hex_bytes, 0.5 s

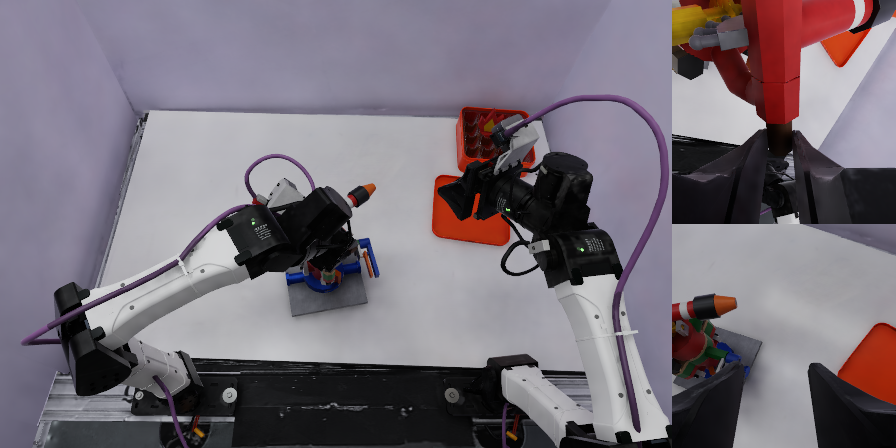R 207 628 451, -54 32 78, 84 15 52, 45. L 22 711 379, 31 76 57, 60 -62 51, 17. Camera 965, 0 86 51, 100 0 0

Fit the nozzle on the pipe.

8008008008008008007C17F97F88008107EB805AD1
